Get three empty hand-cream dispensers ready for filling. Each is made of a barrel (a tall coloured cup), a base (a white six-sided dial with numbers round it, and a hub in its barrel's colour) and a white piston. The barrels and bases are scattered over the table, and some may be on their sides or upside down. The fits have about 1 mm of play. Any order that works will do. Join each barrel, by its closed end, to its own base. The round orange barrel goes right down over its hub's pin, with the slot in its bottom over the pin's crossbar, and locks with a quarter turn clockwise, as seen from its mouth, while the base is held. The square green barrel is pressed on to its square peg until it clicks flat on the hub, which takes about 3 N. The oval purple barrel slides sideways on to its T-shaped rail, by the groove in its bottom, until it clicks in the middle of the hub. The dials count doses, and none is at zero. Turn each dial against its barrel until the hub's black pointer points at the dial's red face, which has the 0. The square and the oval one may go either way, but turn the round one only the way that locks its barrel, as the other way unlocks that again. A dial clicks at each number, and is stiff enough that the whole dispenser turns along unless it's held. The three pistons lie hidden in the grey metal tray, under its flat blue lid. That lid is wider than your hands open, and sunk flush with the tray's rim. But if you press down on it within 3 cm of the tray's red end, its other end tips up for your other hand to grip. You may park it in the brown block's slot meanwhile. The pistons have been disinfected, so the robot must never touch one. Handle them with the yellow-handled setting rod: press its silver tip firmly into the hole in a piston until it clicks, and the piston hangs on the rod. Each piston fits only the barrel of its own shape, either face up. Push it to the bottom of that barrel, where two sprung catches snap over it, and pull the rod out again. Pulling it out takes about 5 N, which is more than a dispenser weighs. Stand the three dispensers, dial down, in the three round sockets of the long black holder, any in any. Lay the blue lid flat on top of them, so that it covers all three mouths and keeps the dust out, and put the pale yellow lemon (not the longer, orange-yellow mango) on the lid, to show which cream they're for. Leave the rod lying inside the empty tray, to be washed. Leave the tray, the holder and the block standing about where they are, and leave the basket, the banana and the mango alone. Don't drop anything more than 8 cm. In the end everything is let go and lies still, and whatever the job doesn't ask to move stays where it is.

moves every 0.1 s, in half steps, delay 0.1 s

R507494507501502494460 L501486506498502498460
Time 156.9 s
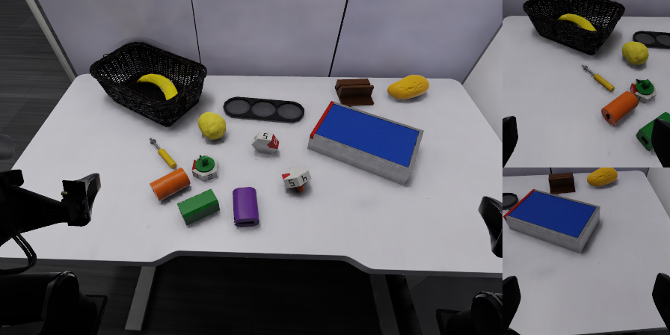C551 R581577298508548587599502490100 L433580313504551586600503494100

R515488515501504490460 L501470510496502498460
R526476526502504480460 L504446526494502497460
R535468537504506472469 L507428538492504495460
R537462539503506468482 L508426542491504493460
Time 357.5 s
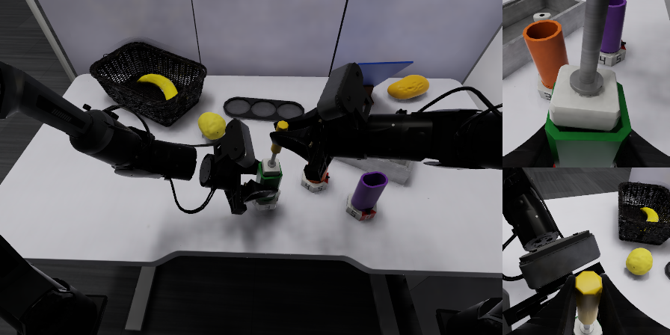C551 R506580333414532540541495591016 L509613335586549517515508401039

R497528506495502492490
R497534506495502492490
R496534504497502492490
R499538506497502494490 L502494498
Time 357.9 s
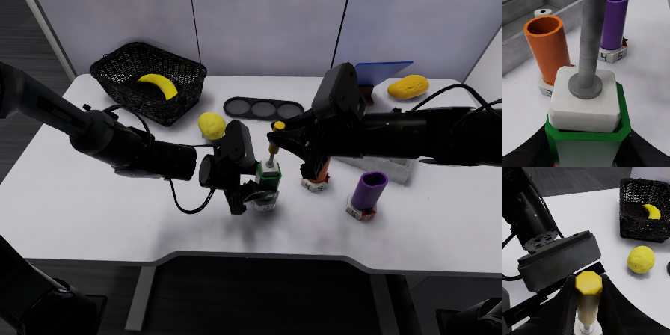C551 R505581334414533540541496591016 L508614335585550517515508402039

R500540504497502494490 L504492498
R500542504495502492490 L506492496
R502548500493502493490 L506492496
R504554498493502491490 L506492496
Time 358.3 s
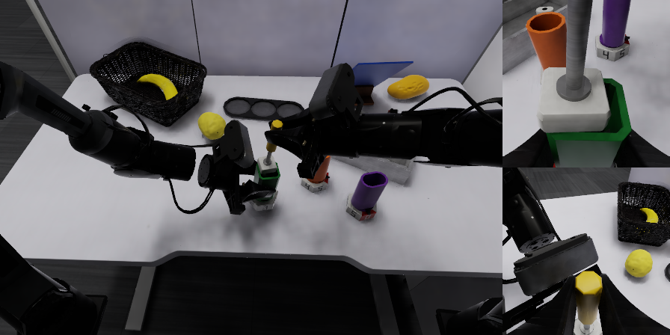C551 R504581335414531541541494591016 L508614335584550518516508402039

R504558496491502491490 L506492497
R500500500500500500490 L506492497
R500500500 L506492499
R500508498 L506492499
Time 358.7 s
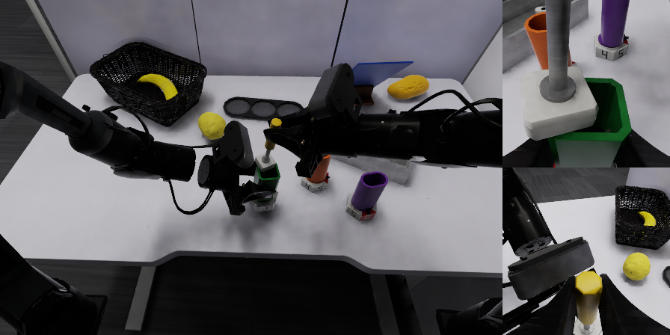C551 R504580336414529541541494591016 L508614334585550517515507401039

R500514498 L500500504
R507516493 L497504508
R515512487 L497504508
R522502480498502498490 L495504506
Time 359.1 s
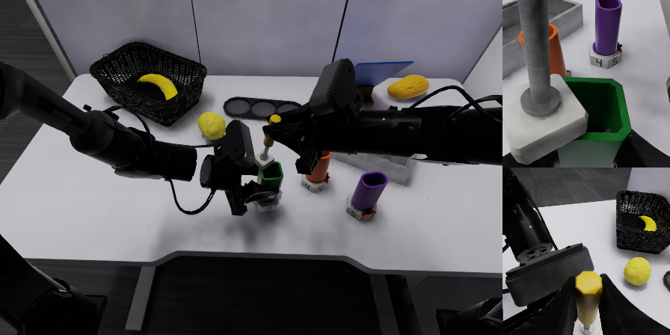C551 R504578335413528541541493591016 L509612334587548516514507401039

R530496475498502500490 L492508505
R526492480498502504490 L492512503
R519490484501502506490 L492514503
R509496489 L492514503
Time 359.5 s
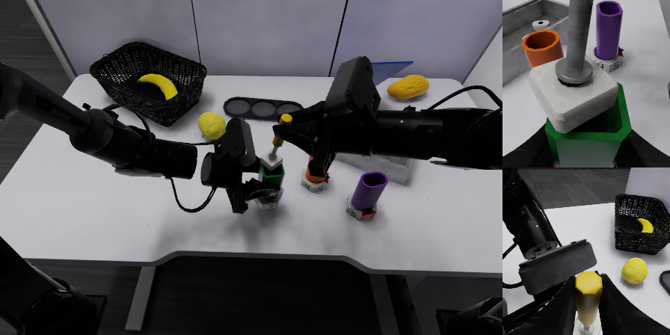C551 R507575333413526542541493591016 L510611334587547516514508401039

R505504494 L492512503
R504508498 L494510503
R504510498 L496508500
R504510498 L498506498
